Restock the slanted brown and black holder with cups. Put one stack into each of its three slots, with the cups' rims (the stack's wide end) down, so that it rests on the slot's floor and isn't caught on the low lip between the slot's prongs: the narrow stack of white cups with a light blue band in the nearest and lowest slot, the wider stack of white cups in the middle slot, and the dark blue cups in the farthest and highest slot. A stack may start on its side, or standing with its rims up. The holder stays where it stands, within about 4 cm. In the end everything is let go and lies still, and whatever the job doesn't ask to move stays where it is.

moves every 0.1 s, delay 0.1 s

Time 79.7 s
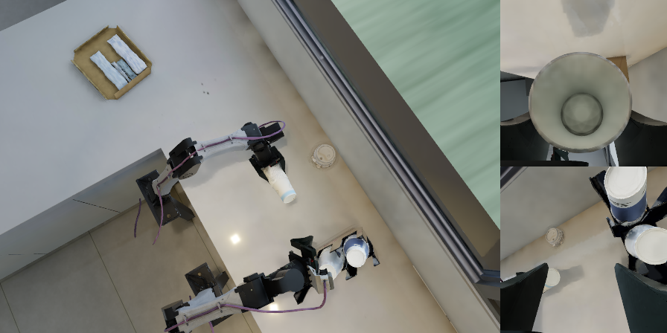C576 R549775255579541545522549416086 L526825318539577450586488549064

R448491538518481526500 L511416440482513476490
R449493533515481525500 L508415444482513476490
R456497526511484521500 L505418456484511478490
R461499521508486518500 L503421465486509479490
R473499515506489512500 L498432480490506483490
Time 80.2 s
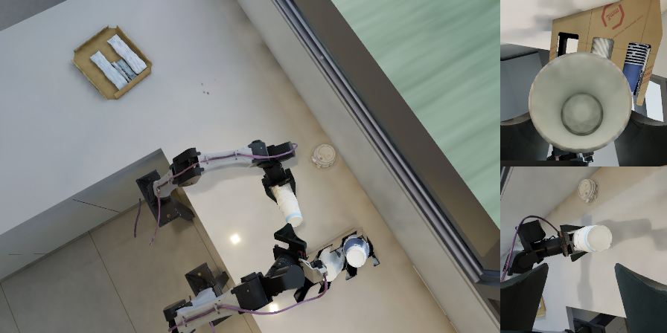C576 R531773265553553566517570430086 L534813295543559432590479538064

R483498511504493507500 L494441491493503487490
R489498508503495503500 L493446499495502489490
R491499506502496502500 L493447501496501489490
R492499505501497502500 L493447501496501489490
R492500505501497502500 L492450501496501489490
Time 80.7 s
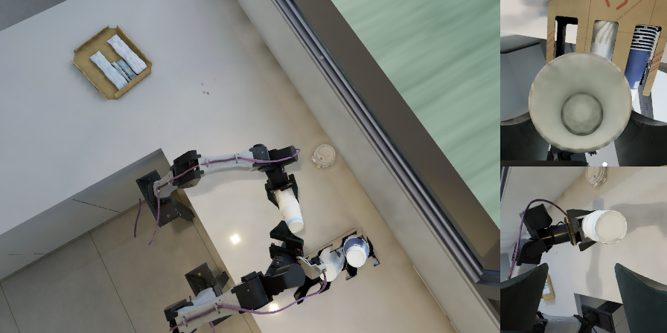C576 R528773267546554571516573434086 L535810291543555428590477536064

R494500504 L492453502497501490490
R496500502 L493459503498500491490
R498500501 L495473503499500494490
L497489503
L500502502
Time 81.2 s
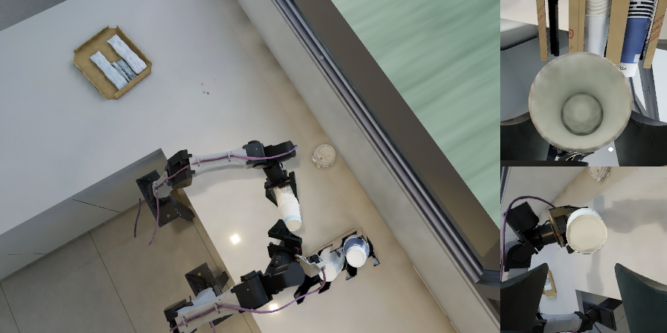C576 R526773268544554572516574435086 L533796291547547426588469536064

L501507501
L501506501
L501506501
L501506501
L501506501
L501506501
L501506501
L501505501
L501505501
R506507507 L501505501
R511513513500500502500 L501505500
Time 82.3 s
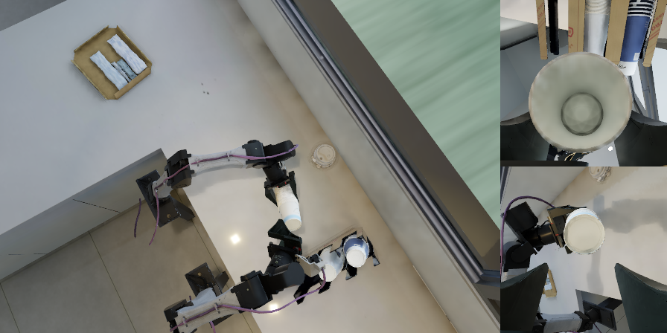C576 R526773268543554572516574435086 L533796291547548426588469536064

R517519519 L501504500
R521525520500502503500 L501504500
R521526519500502502500 L501504500
R520527517500503502500 L501504500
R514523509499503502500 L501503500
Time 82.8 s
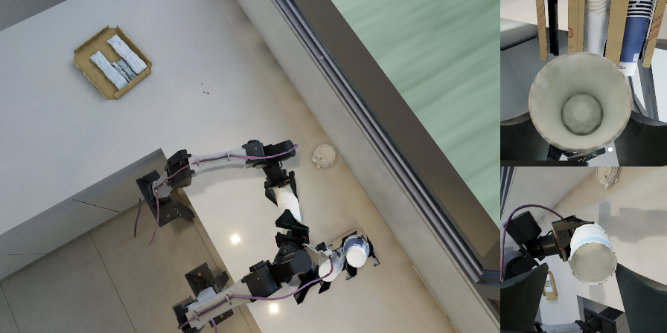C576 R533776277543550575519576438086 L533796291547548426588469536064

R507518503499503503500 L500503500
R503513499498502502500
R502512498498502502500
R502512498498502502460
R502512498498502502460
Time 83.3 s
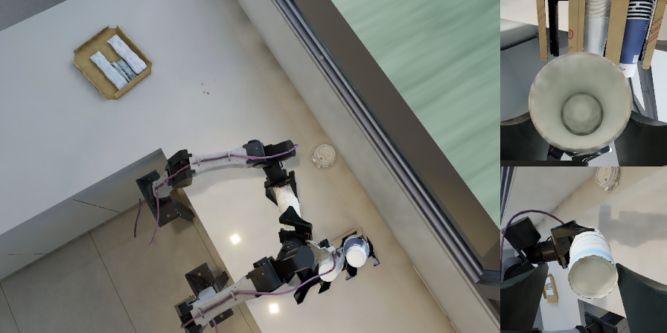C576 R535778279544551574518576438078 L533797291547548426588470537064

R501508500499500501460 L500500497
R499503500500499501460 L500501496
R499503500500499501460 L500501497
R499503500500499501460 L500501497
R499502500500499501460 L500501497
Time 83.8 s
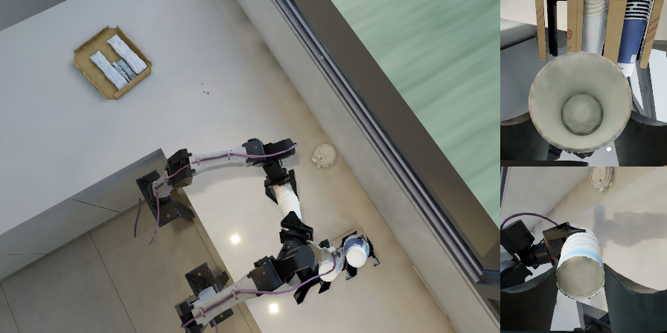C576 R536780279544552573516575436052 L533797293548548426588470537064

R498502500 L500500497
R499502500 L500500497
R499502500 L500500497
R499502500 L500500497
R499501501 L500500497
R498501501 L499500498
L499500498
L499499498
L499499498
L499499498
L499499498
L499499498
hold
L499499499499500499524
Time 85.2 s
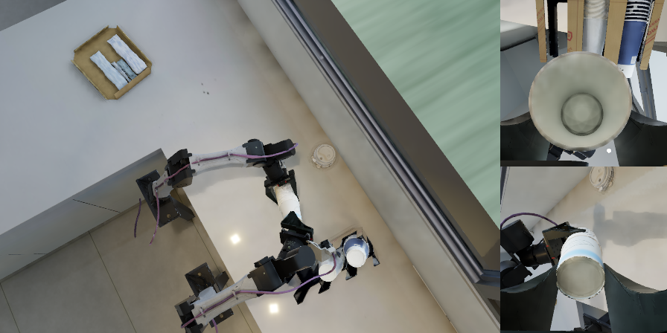C576 R536781279544553573516575436052 L533797292548549427588470537064

L500499499500500499524
R499499501 L499498499500500500520
R503493499501502497490 L500498507
R503490499502502496490 L500498510
R503490499502502496490 L500498508
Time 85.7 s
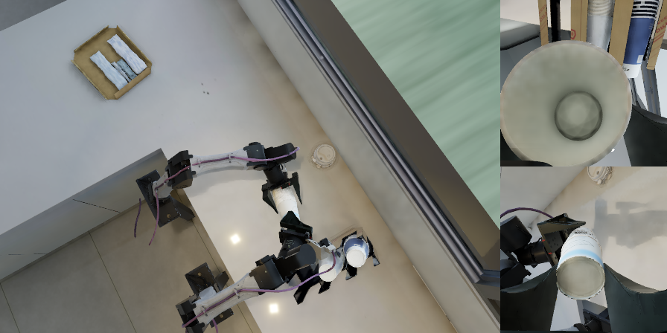C576 R535783279541555573515575436052 L533798289546548425589469535086

R502491498502502497490 L500498508
R501493497 L497492516
R500494497 L493487523501498498500
R501494498 L487477532502499495500
R501497498 L481470536502501493500
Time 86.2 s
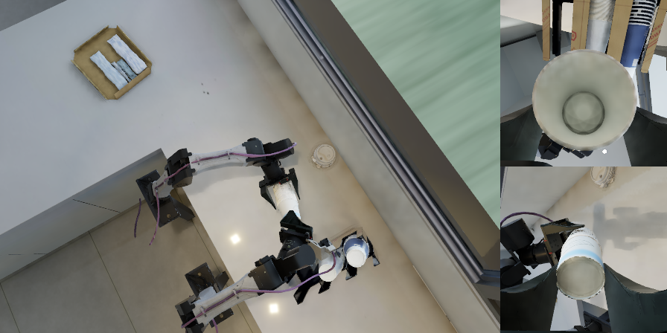C576 R535781279542552574516576437052 L531798294545550426589475538086

R502494486496502498490 L480466535503502491500
R503488473493502497490 L482466533504503489500
R501476455490503495490 L485475524503504491500
R503461444489502490490 L489484518503504492500
R499457438487502487490 L497497510502503495500
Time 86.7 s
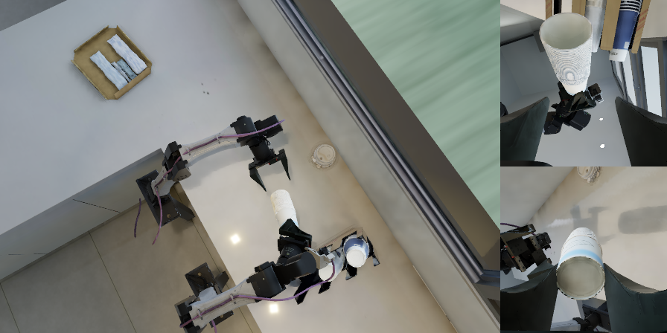C576 R533780270542561567509571430052 L522785308548549427588473539086

R496458436486500486490 L503505506501503497500
R495462435484500485490 L505508503
R495465434482500484490 L505508503
R498473435477496482490 L505507503
R503480434471493480490 L505507503
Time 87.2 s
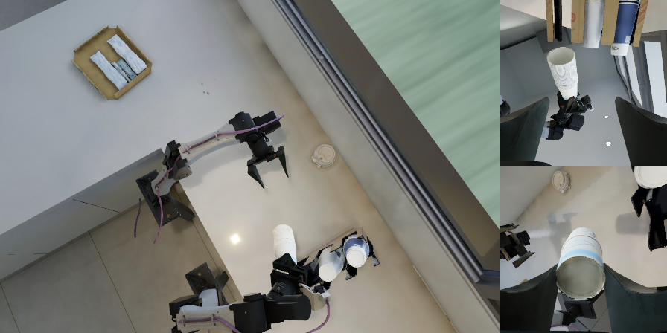C576 R528764242554566552511556418052 L521783309548548427588470537086

R510493444468486481490 L504506503
R513503454466481482490 L502504502
R514508467469478485490
R513508474472478486490
R513510482478483490490
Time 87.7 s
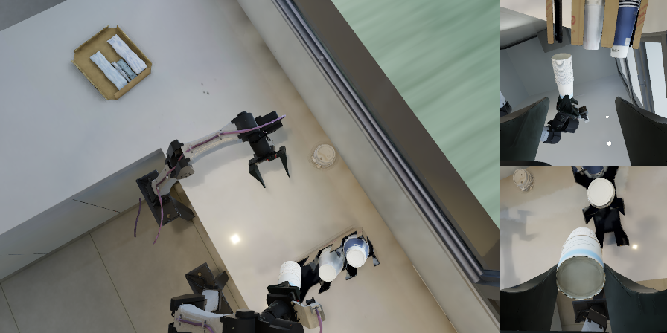C576 R529761224563567538534521408052 L522785310547548426588470536086

R514514487484487493490
R512518492489492496490
R510518495493495497490
R506512496495498498490
R502507497497499500490
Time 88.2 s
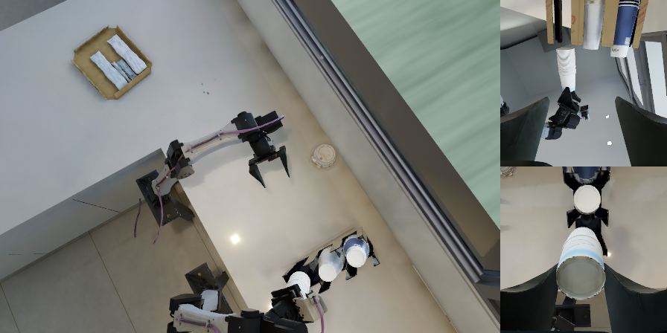C576 R534765221565566537546504411052 L522785310547548426588470536086

R502504497497499500490
R502503497497499500490
R502504497497499501490
R502504498498498501490
R502503498
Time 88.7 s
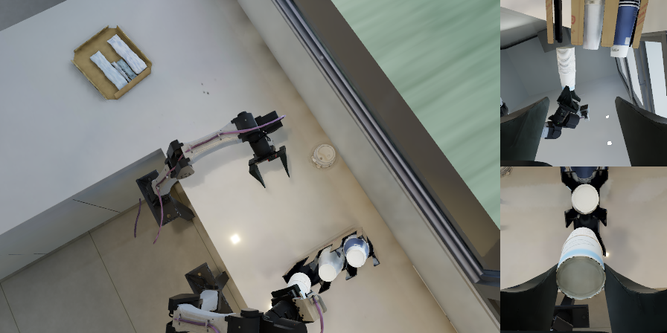C576 R534765221566566536546502411052 L522785310547548426588470536086

R502503499
R501503500
R501503500
R501502500
hold
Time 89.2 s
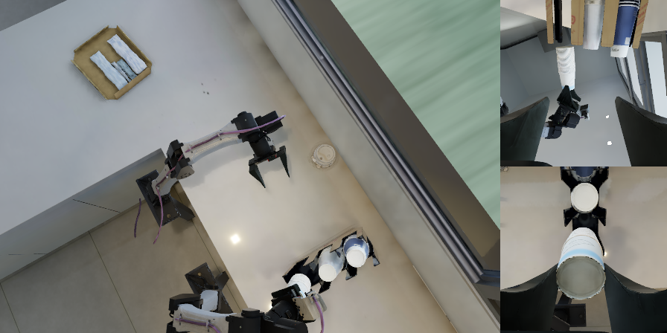C576 R535766221565567536547501412052 L522785310547548426588470536086

hold
hold
hold
hold
hold
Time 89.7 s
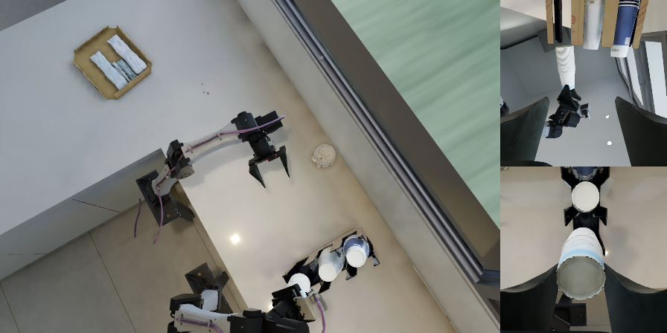C576 R535767221564568536548502412052 L522785310547548426588470536086

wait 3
R504504500499501500490
R508510501498501500490
R511520503
R510530504498501502490
R506535506498501503490
R505534506
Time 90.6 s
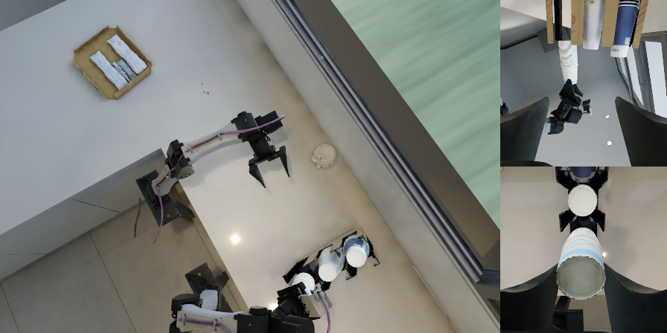C576 R540773221564568536549500413052 L522785310547548426588470536086

R505533506
R505534506
R505535507
R505536507
R503535506500502501490
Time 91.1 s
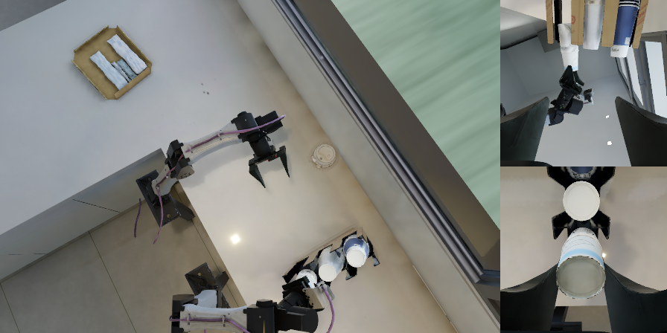C576 R544786224564568536549500413052 L522785310547548426588470536086

R502534505501503500490
R501533505501502499490
R500532505501502498490
R499533505501502498490
R499533505502502498490
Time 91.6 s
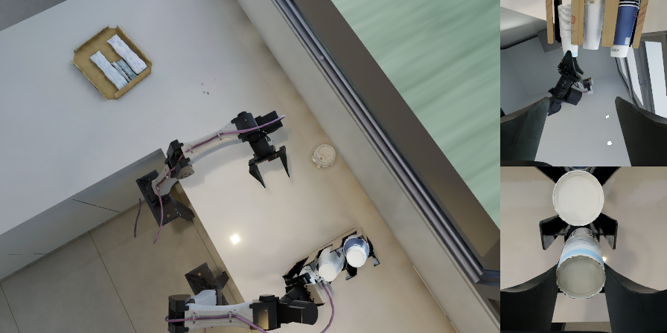C576 R548799226566565536548500412052 L522785310547548426588470536086

R497523504
R496520504
R498517505
R499518505
R499518505
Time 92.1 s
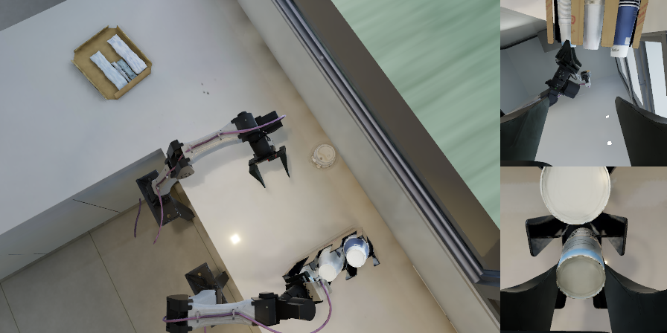C576 R549808227568564537548500412052 L522785310547548426588470536086

R498514504
R498514504
R499516503
R499517503
R498516502
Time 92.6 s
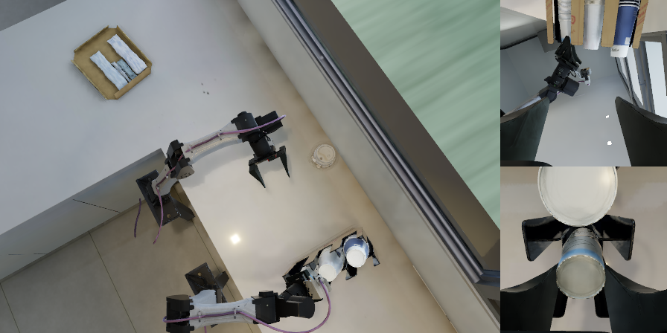C576 R550810227569562537548500412052 L522785310547548426588470536086

R499516503499501501490
R501517503
R502518504
R500516503
R498514502
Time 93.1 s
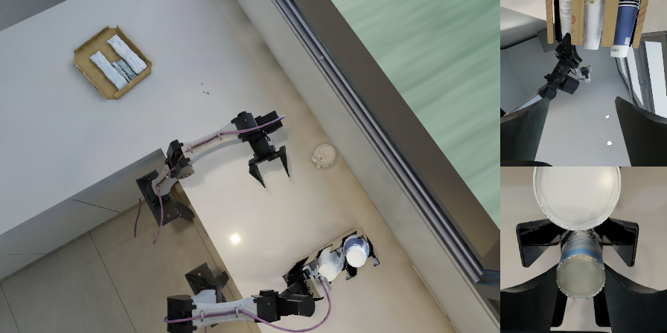C576 R552812228569561538548499412052 L522785310547548426588470536086

R497512501
R497511502
R497511502
R497509501
R499505500
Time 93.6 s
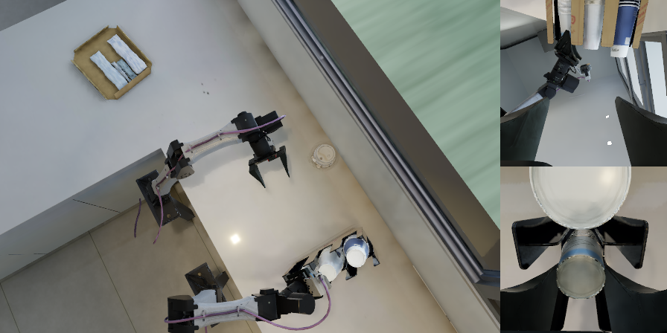C576 R551815229568563537548499412052 L522785310547548426588470536086

R500502499
hold
hold
hold
R500500500501500499514
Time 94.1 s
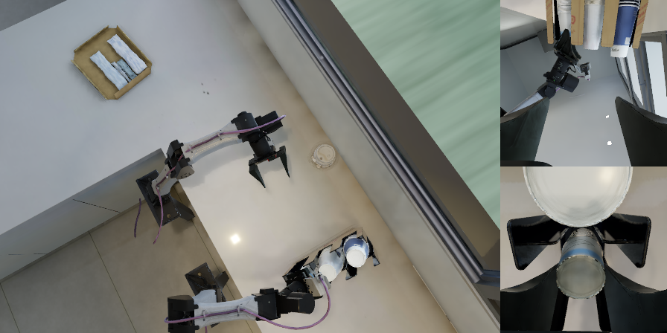C576 R551815228569563536547499412052 L522785310547548426588470536086

R500501501501500499514
R499500500500500500512
R497501500
R497501500
R497501500
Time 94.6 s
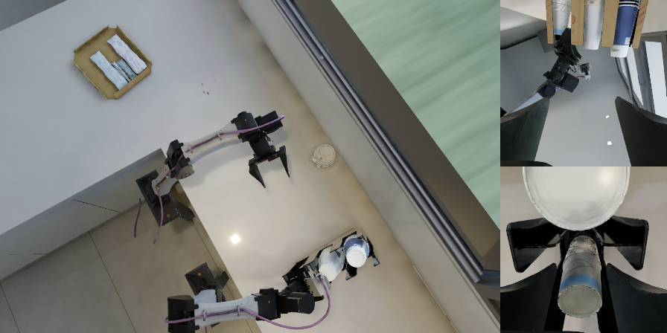C576 R552815229569562536547499412064 L522785310547548426588470536086

R498491500500500497500
R499481501501500494500
R499471500501500491500
R499466500501500489500
R498463499501500488500
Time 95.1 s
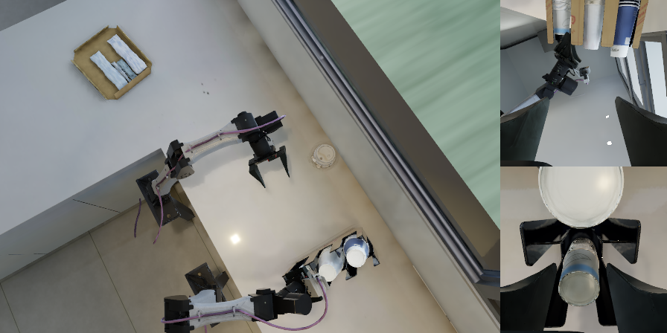C576 R551811228572559536547497412064 L522785310547548426588470536086

R497461497501501487500
R494455494501502485500
R491450491501502483500
R491452490501503484523
R492458489501503486523
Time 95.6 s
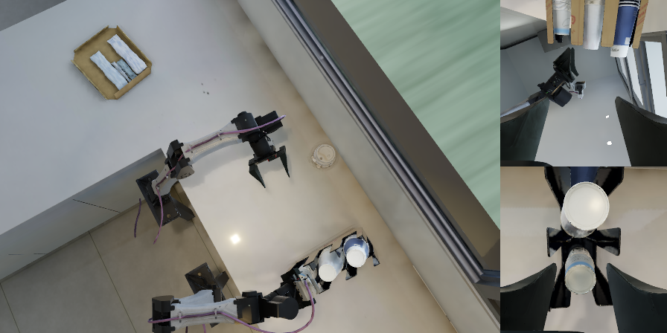C576 R547796228581545537545491411069 L522785310547548426588470536086

R497472492500503491513
R501482494500502494500
R503488495500501496500
R503489495500501497500
R503489495500501497500
R503489496500501497500
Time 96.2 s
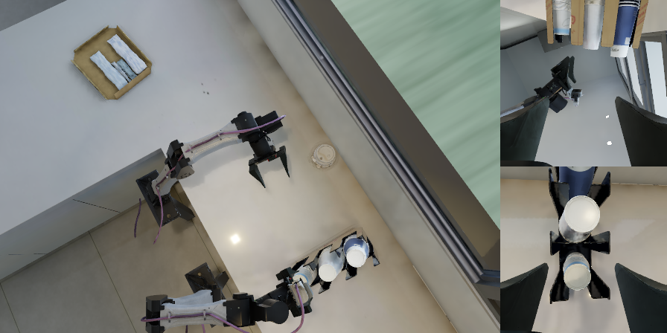C576 R545790226585539536543488411086 L522785310547548426588470536086

R503489497500501497500
R503490498500501497500
R502493499
R501496499
R501498499
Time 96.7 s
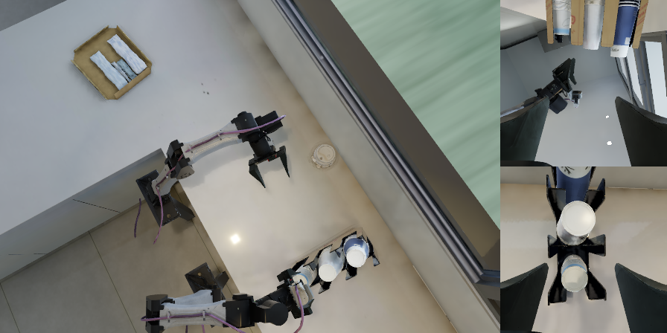C576 R545788226586537535542487410086 L522785310547548426588470536086

hold
hold
hold
hold
hold
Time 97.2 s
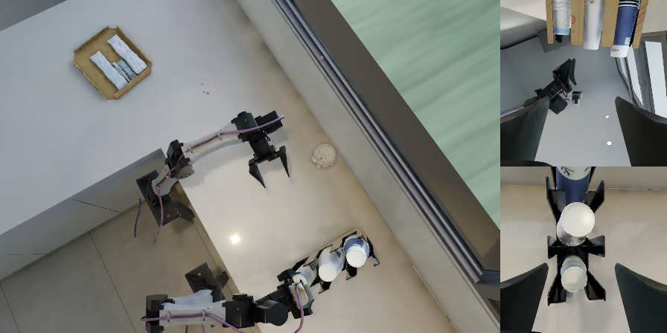C576 R545788226586536535542487410086 L522785310547548426588470536086

hold
hold
hold
hold
hold
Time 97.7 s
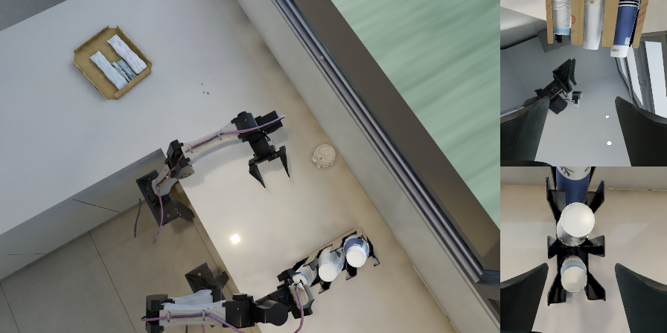C576 R545788226586536535542487410086 L522785310547548426588470536086

hold
hold
hold
hold
